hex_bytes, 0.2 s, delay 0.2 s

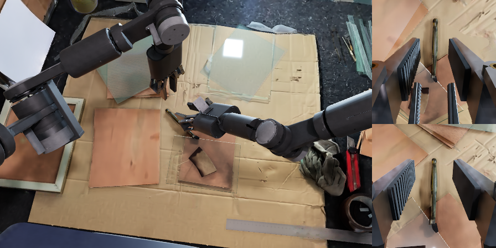R -2 854 455, -49 70 52, 73 -1 69, 38. L -49 827 504, 0 100 0, 72 0 69, 28. Camera 975, 0 90 44, 100 0 0

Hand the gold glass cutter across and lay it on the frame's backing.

7AF8178498018007FF8CF8108087C58098027E6653
